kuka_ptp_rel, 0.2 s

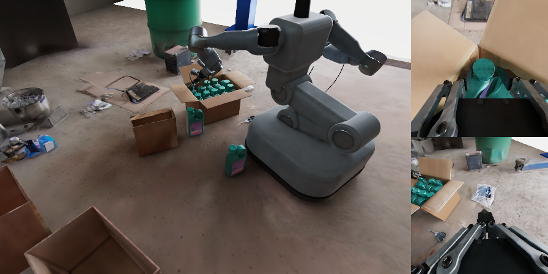R joints -122 70 70 135 27 -29 -29, 297 -337 361, 78 20 -59, 25 -97 -1, 0. L joints 160 50 -84 -91 -134 -20 -53, 587 286 221, 58 28 -76, 43 -90 0, 56. Camera -709 1080 1105, 60 -43 -68, -58 -81 0

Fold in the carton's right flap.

R: PTP_REL {A1 -0.13, A2 0.02, A3 -4.93, A4 -1.98, A5 -3.31, A6 6.46, A7 -0.70}
L: PTP_REL {A1 -3.17, A2 -1.79, A3 -0.18, A4 -3.80, A5 -0.17, A6 0.95, A7 -2.36}
L: GRIP(57.1)
